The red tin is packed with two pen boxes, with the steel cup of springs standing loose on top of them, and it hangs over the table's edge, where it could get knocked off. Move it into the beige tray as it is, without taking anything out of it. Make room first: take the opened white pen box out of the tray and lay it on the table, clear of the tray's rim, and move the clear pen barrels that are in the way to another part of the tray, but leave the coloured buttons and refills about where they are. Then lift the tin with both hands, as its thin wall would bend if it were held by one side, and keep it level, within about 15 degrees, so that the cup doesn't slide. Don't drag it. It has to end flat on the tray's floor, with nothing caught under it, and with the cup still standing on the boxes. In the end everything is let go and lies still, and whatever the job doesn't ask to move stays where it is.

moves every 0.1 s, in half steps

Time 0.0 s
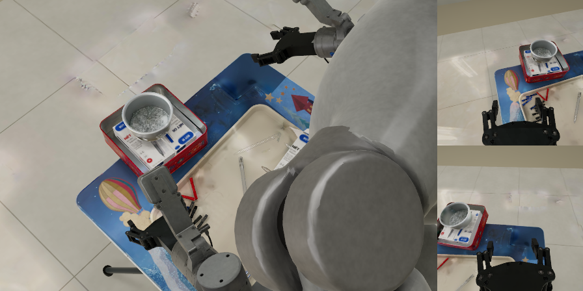C560 R525696417431558544556503583071e632646336 L471697323450557565580502560071e545628221

R504506490501492493500 L504504501496502499500
R508514477503484489500 L506508503493504496500
R514520466503476483500 L510510507489506495500
R516526457504470479500 L514512508484506493500
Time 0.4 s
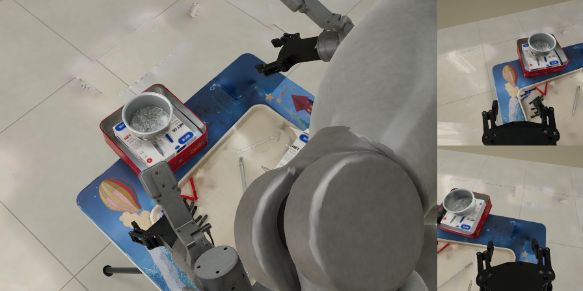C560 R526700412432563536545497589071e636645341 L473700323454564562582503558071e543629221

R516526457505468477500 L514512508483506492500
R518528456505468477500 L514514511483508492500
R518526456505468477500 L513514513483508492500
R518526456505468477500 L514514511483508492500
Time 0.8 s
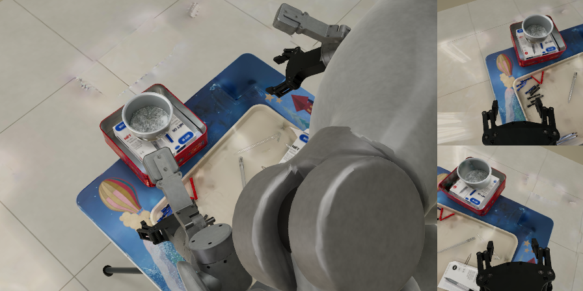C560 R530705403436573524522488597071e642641351 L476704324462575554585505553071e539633223

R516524457505468477500 L514512511483508492500
R515524459505468477500 L514514511481508490500
R513524457504468479500 L513514513483508492500
R515524459504470479500 L512512514483508492500
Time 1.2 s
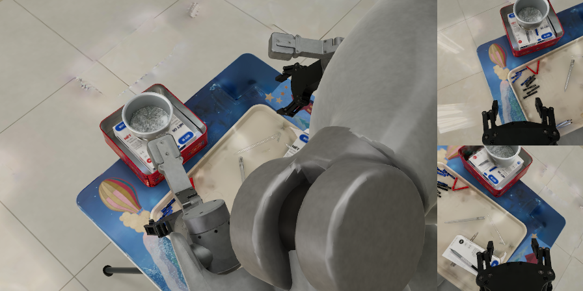C560 R533710395444582514500484599071e645639361 L479707326469583546588505548071e535639226

R515524459505468477500 L513516510481508490500
R513524457507468479500 L512516511483508492500
R515522459505468480500 L514516511483508492500
R516524457504468479500 L516516512483508492500
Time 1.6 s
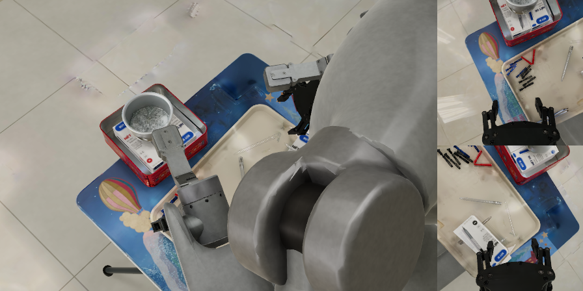C560 R538716385457590504472482594071e643638374 L483711327479591535591505542071e526646232

R516526463505468477500 L514516511481508490500
R515526462505468477500 L511518505479510490500e319490509
R514528466507470479500 L510522498473512491500e324488527
R512530467507470479500 L508526494469512492500e344490544
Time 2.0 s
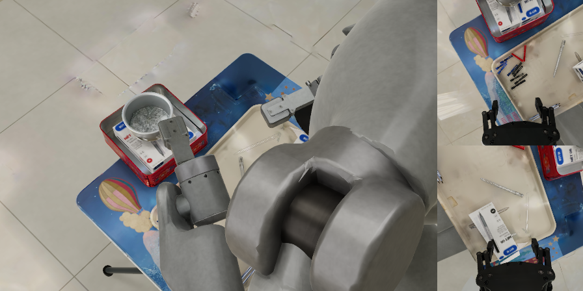C560 R541722376473596500449486585071e637639385 L487714330488595527593502537071e505646235

R511534472504468479500 L507526493467514491500e367492557
R510536479504468479500 L506524497470514493500e395494563
R504522493504482487500 L494512503484508499500e433492541
R499520496504484490500 L497508509490506499500
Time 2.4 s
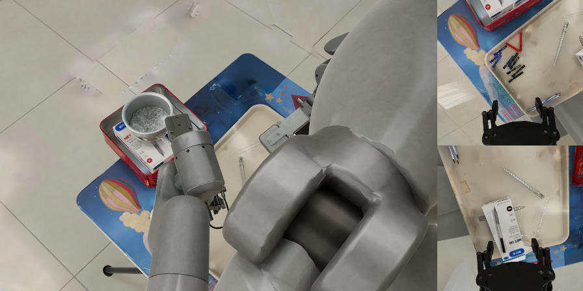C560 R544728372486599498433491574071e628641392 L489718330494599512595502531071e487645244

R503526494504482487500e468516505 L506512503487506496500
R503524494504482487500e469518501 L510510507489504495500e469500534
R501514493501490493500 L501506504494502497500e465490522
R500512497500492494500 L496504504496502499500
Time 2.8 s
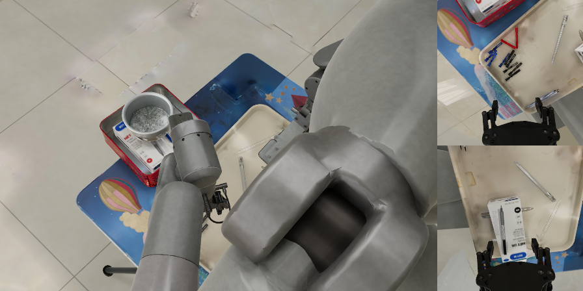C560 R545732371493600499425495566071e623643393 L491719330498600506596501528071e483645250

R501514499501490493500 L500506500493502499500
R500514500503490494500 L503504503e471488519
R499514499501492496500 L503504503496504499500e462482519
R499514499500492494500 L496504501496504499500
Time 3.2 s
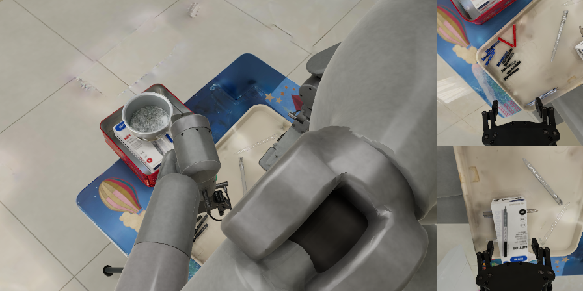C560 R545735371498600500421498561071e619644394 L492720331499600502596500527071e478643253

R499512499500492494500 L499504501496502499500
R500510500501494496500 L503504500e472486517
R500504500 Le473484513
L493500499
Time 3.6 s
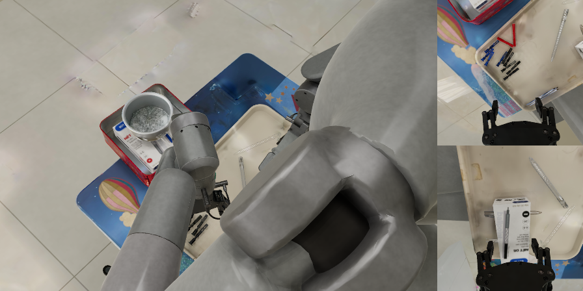C560 R545736371500600500419500559071e617645394 L492721331500600501597500526071e474641255

hold
hold
hold
hold
R500506500
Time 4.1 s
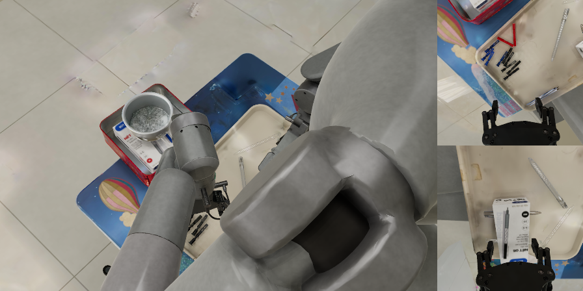C560 R545737371500600500419500559071e617645394 L492721331500600500597500526071e474641255

R499512501
R500512500
R501512501
R500514503500498500500
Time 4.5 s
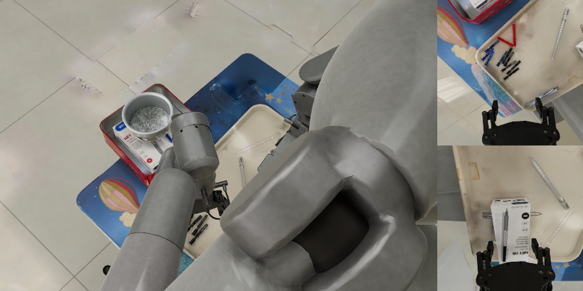C560 R545739371500600500419500558071e617645394 L492721331500600500597500526071e474641255

R500512503
R500512500
R500514500
R501512499
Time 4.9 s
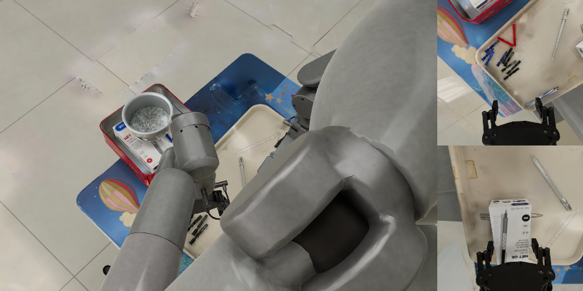C560 R545741372500600501418500558071e616646393 L492721331500600500597500526071e474641255

R501512499
R500514497
R500510497
R501510499
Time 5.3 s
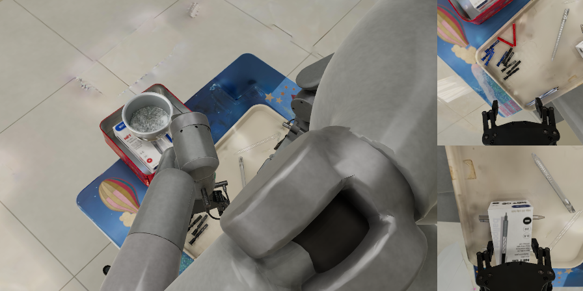C560 R545744372500600501418500558071e616647392 L492721331500600500597500526071e474641255

R501514499
R501512499
R501506499
hold
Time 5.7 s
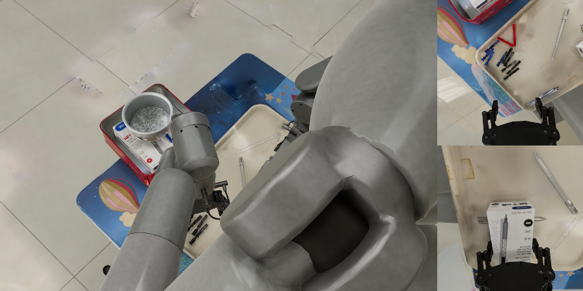C560 R545745372500600501418500558071e616647391 L492721331500600500597500526071e474641255

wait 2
R500500497500500500484
R500500500500500500484
R500500500500500500489
R500500500500500500493
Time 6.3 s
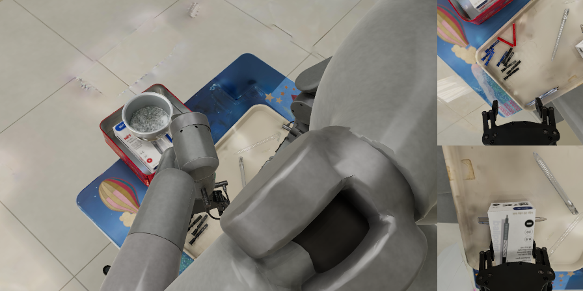C560 R545745371500600501418500558062e616647392 L492721331500600500597500526071e474641255

R500500500500500500493
R500500500500500500493
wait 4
R499474501
R497448506500502500490
R479458536
R466480559501502501504
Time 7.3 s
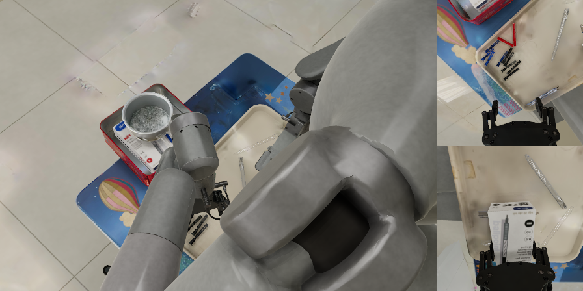C560 R543739375500600500419500558062e615645395 L492721331500600500597500526071e474641255

R463488567501504501500
R464492566500504500490
R463496567500504500490
R459498569501504501504
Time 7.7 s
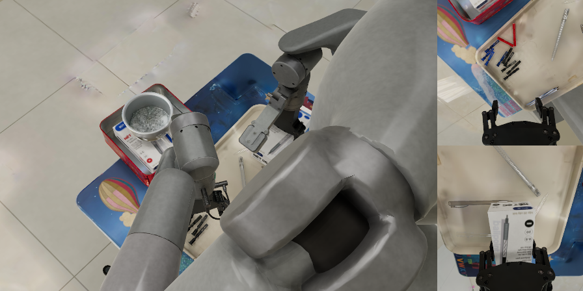C560 R536738388500600500420501560062e610644398 L492721331500600500597500526071e474641255

R459498566e462486530
R460498564501504501490e458484532
R460496573
R462498569503504500504
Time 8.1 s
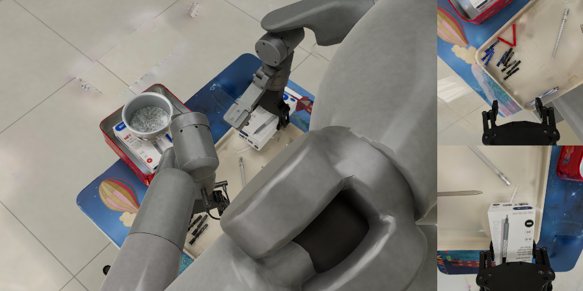C560 R529738400500600500422500562062e603642403 L492721331500600500597500526071e474641255

R460498564
R460498564500504500490
R460498564
R459496566500504500504e451482519
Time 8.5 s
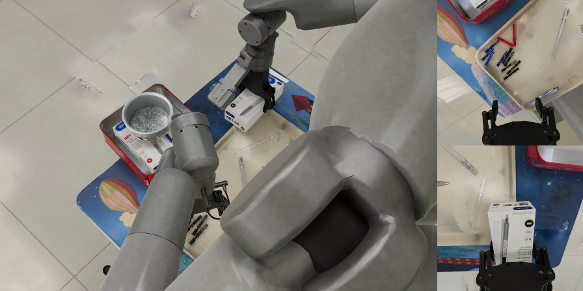C560 R522738411500600500423500563062e596641405 L492721331500600500597500526071e474641255

R459496566e449480521
R463506567504502501490
R468514550
R475516537500502500504
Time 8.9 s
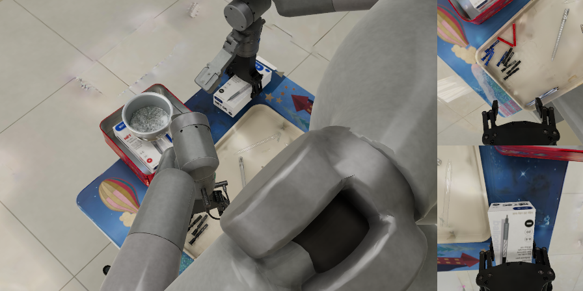C560 R515741424500600500424500565062e585639406 L492721331500600500597500526071e474641255

R478512531
R486506523500502500490
R493510510
R494516503500502500504
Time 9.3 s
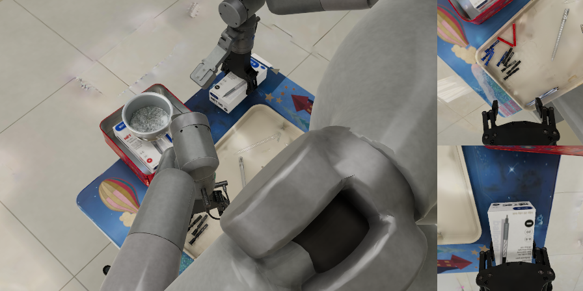C560 R513743428501600500425500566062e580639405 L492721331500600500597500526071e474641255

R497516500
R496514501500500500490
R496512501
R496512501501500501504e490496502
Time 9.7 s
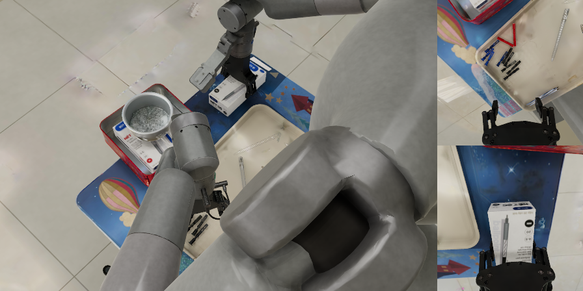C560 R512747427500600500425500566062e578640404 L492721331500600500597500526071e474641255

R499512501
R501508504500498500490
hold
R496498501500500500504
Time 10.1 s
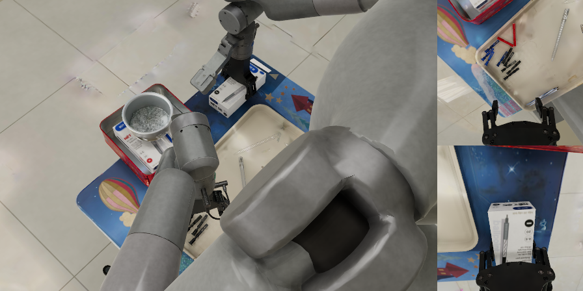C560 R513748428500600500425500566062e577639404 L492721331500600500597500526071e474641255

hold
R497498500500500500490
hold
R500500500500500500504
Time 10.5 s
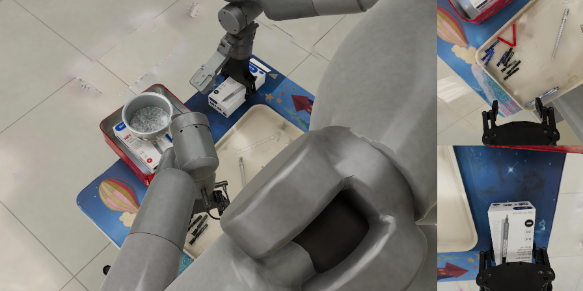C560 R512748428500600500425500566062e577639404 L492721331500600500597500526071e474641255

hold
R500500500500500500490
R500500500500500500514
R500500500500500500509
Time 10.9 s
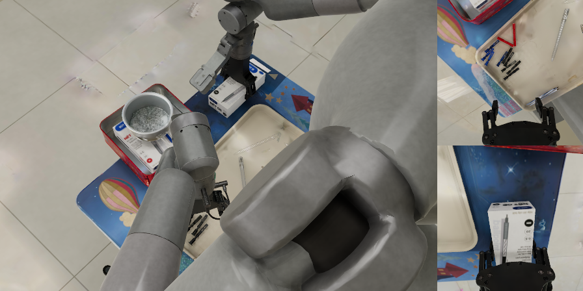C560 R512748428500600500425500566066e577639404 L492721331500600500597500526071e474641255

R500500500500500500507
hold
hold
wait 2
R500474500500506500500
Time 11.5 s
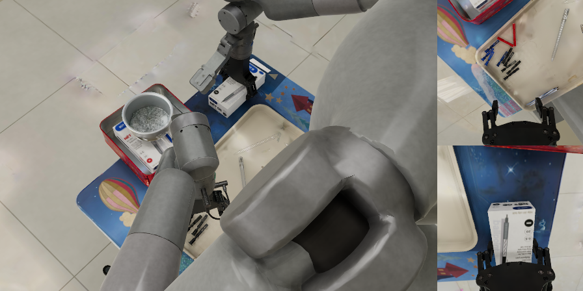C560 R512747427500600500425500566070e578639404 L492721331500600500597500526071e474641255

R500446500500512500500
R509454476501514501500
R517474447501516501500
R522490437497514500500
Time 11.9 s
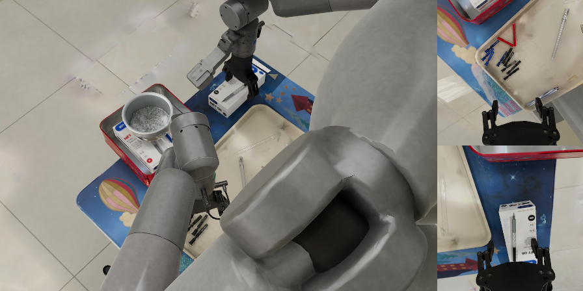C560 R514739421500600501433499574070e585639406 L492721331500600500597500526071e474641255

R520496439497514500500
R522502435500514500500
R524506429500514500500
R526512430500514500500
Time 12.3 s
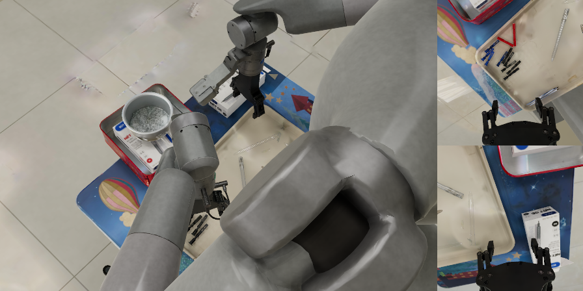C560 R518739408500600501441499581070e592643403 L492721331500600500597500526071e474641255

R524518435500514500500
R522520437499512499500
R512514453497508500500
R509512464499508501500
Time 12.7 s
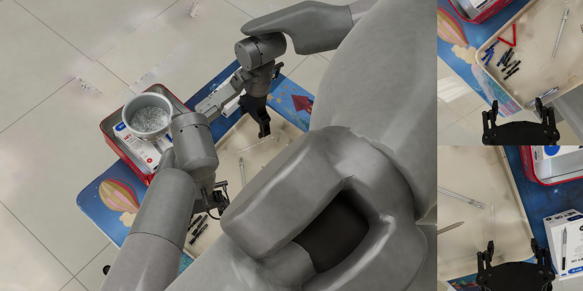C560 R521743398500600501448500585070e595647398 L492721331500600500597500526071e474641255

R509512473500508500500
R509514470
R505510477500504500500
R505508480500506500500
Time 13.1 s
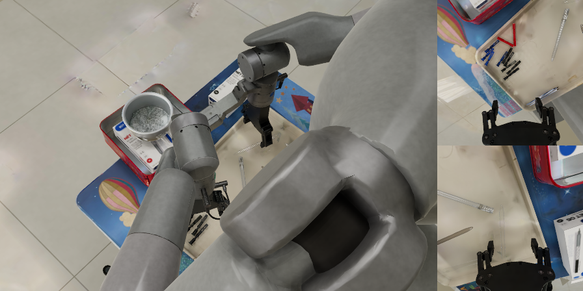C560 R523745393500600501451500587070e597649395 L492721331500600500597500526071e474641255

R504508484
R505508486
R505506486500504500500
R505506486e508512477
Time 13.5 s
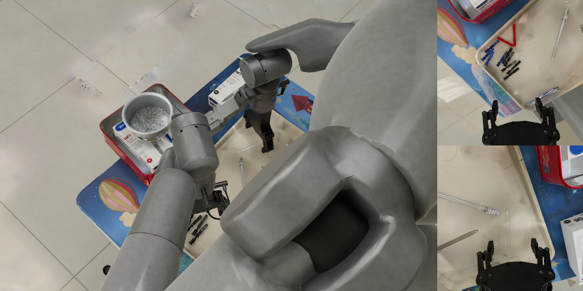C560 R524746390500600501453499588070e597650393 L492721331500600500597500526071e474641255

R503504489e507512479
R503502491
hold
hold
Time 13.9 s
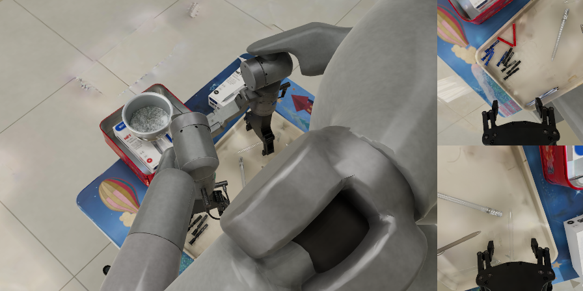C560 R524747389500600500454500589070e598651390 L492721331500600500597500526071e474641255

hold
R500506500500502500460
R500512500500504500460
R501514499500502500464
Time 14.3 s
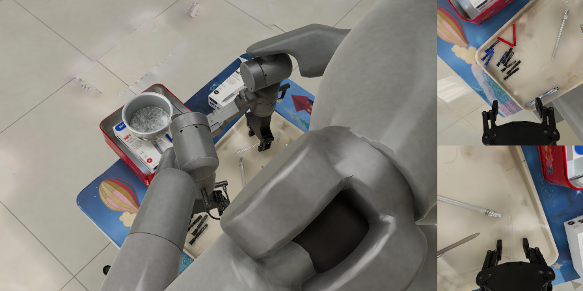C560 R524748389500600500455500589039e598652390 L492721331500600500597500526071e474641255

R503514497500502500483
R501514499500502500493
R501512499
R501508499
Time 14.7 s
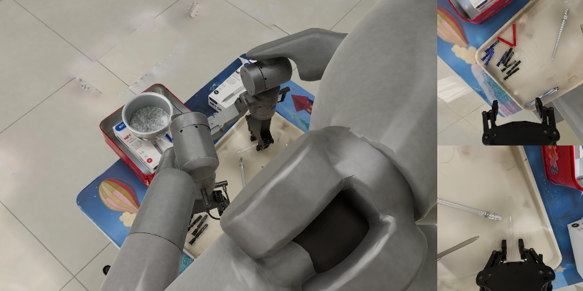C560 R524750389500600501455500589022e597652388 L492721331500600500597500526071e474641255

R501506499e501508484
R500506500e503508483
R503508497
R503506500
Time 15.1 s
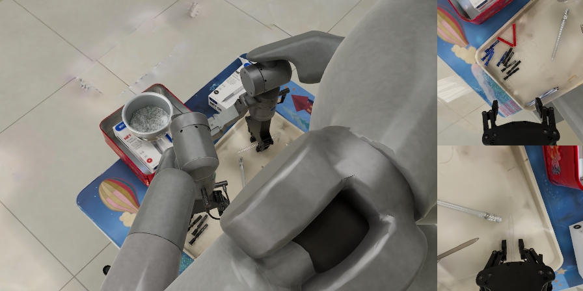C560 R524751389500600500455500589022e597654386 L492721331500600500597500526071e474641255

R501506501
R500506500
R501506501
R500500500
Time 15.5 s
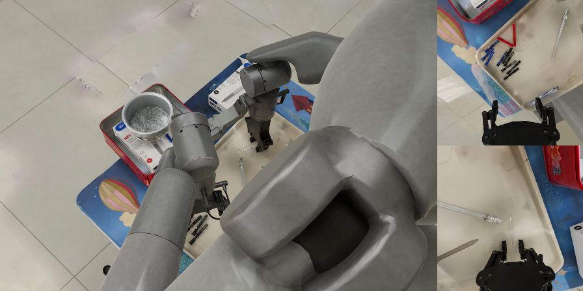C560 R524752389500600500455500590022e597654385 L492721331500600500597500526071e474641255

hold
R500498500
hold
R499500501500500500478
R500502503500500500478
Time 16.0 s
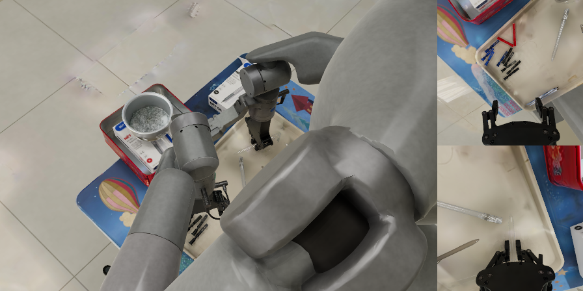C560 R524752389500600500455500589010e597654386 L492721331500600500597500526071e474641255

R500502503500500500488
R500500500500500500494
R500500500500500500494
R500502500500500500494
R500488500500490500494
R500472500500480500494
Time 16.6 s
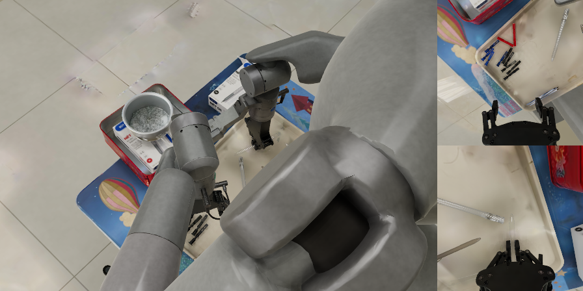C560 R524750388500600499451501587007e597653387 L492721331500600500597500526071e474641255

R490468513501470501494
R481470523501464501494
R474484530503466500494
R472496532503472500494
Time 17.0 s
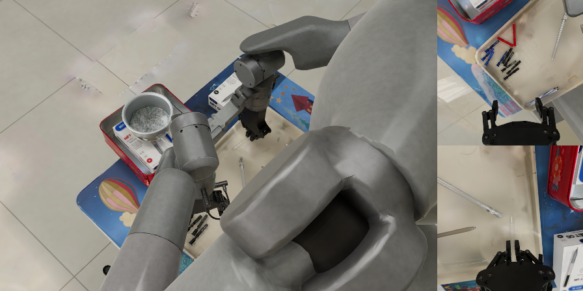C560 R520746391500600500434500575007e595649394 L492721331500600500597500526071e474641255

R478502526500478500494
R486510514500486500494
R493516507
R497516500
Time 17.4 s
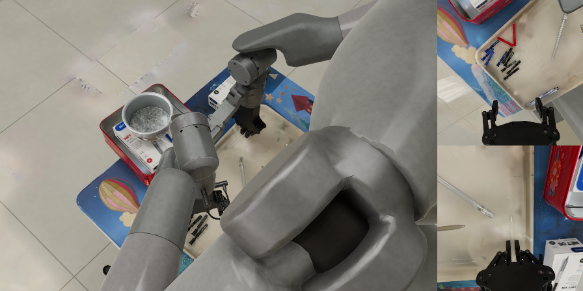C560 R517748395500600500426500567007e590648395 L492721331500600500597500526071e474641255

R496514501
R497514503
R497514503500498500494
R496510501
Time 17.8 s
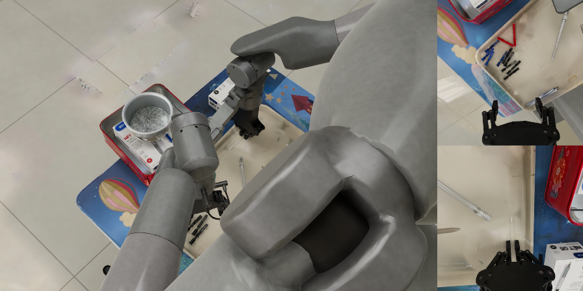C560 R517751395500600500426500567007e589649394 L492721331500600500597500526071e474641255

R497504500
hold
hold
hold
R499500499500500500514 L500500500500500500460
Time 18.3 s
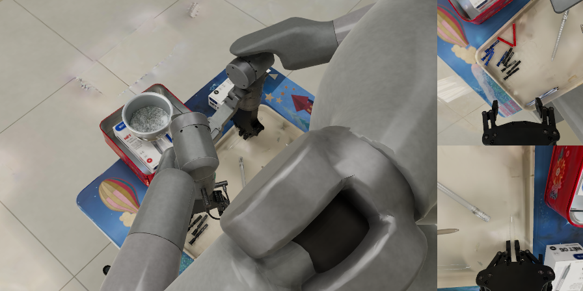C560 R516751395500600500425500567008e588649394 L492721331500600500597500526065e474641255

R499500499500500500513 L500500500500500500460
R500500500500500500510 L500500500500500500464
L500500500500500500483
L500500500500500500493
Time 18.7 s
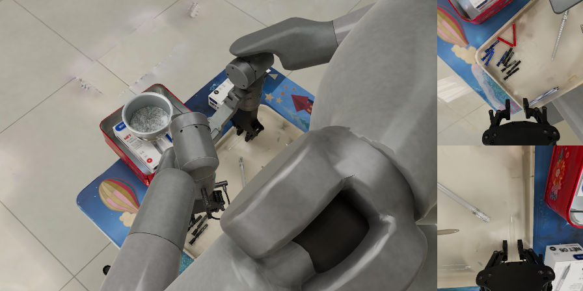C560 R516751395500600500425500567019e588649394 L492721331500600500597500526024e474641255

hold
hold
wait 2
R500474500
R500446500
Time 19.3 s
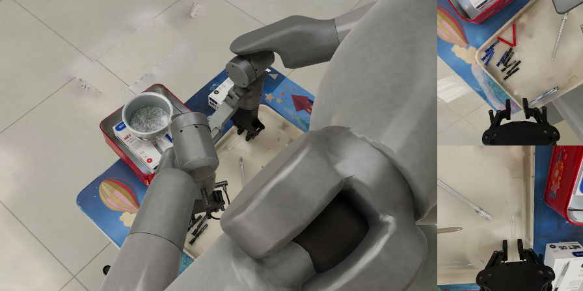C560 R516748395500600499426501567019e590648395 L492721331500600500597500526023e474641256

R496454504492512509500 Le476482510
R496474507483522514500 Le469476515
R504486507480528514500 L502502507499498501500
R500486506479528516500 L517508511
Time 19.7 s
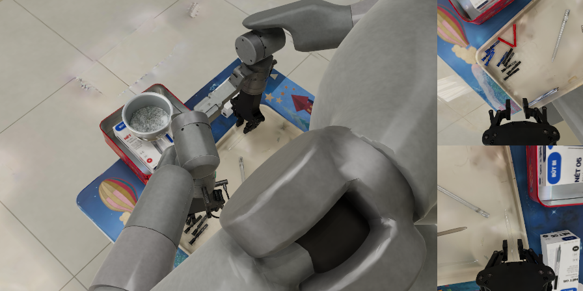C560 R515742395489599488437502577019e597648396 L492721332499600500596501527023e471639258

R500488506479528516500 L529514516501492499500
R502488510480530514500 L534518519500488500500e485496538
R502488510482530513500 L541522523499486499500e484498548
R502488510482530513500 L536520529499486501500
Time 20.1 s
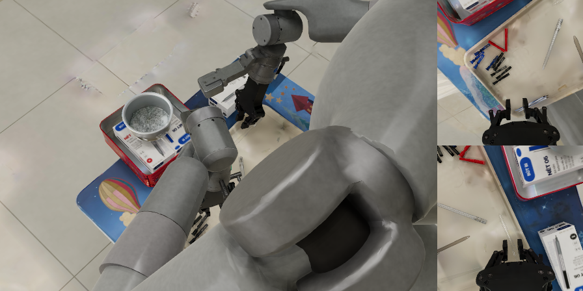C560 R514739397475594478454508588019e604649393 L499725336500600500593500536023e472642265

R500488511482530513500 L540522528500484500500
R502490513483532512500 L546524528501484499500
R499488513485532510500 L543526528500486500500e504508548
R497488511483532509500 L543524528500486500500e499504552
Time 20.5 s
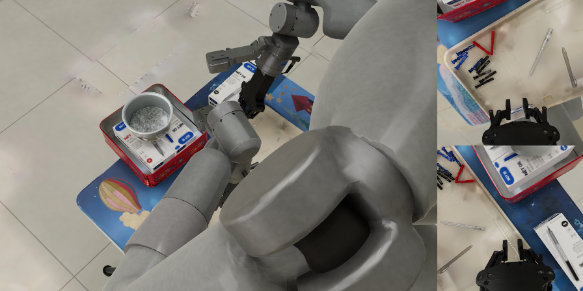C560 R514737399463589474472515595019e609651389 L508729341501600500589499545023e476646271

R495488514482534507500 L534522531500486503500
R496488516483534506500 L537524528499486501500
R496490518485534505500 L541524526500486500500
R493488519484536502500 L539524526500484500500e511504546
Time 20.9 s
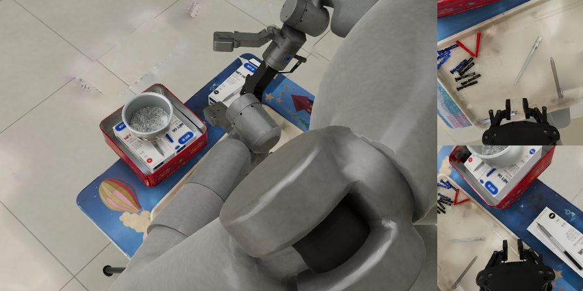C560 R512734403452584475498527596019e610653383 L517733348501600500583499556023e481650280

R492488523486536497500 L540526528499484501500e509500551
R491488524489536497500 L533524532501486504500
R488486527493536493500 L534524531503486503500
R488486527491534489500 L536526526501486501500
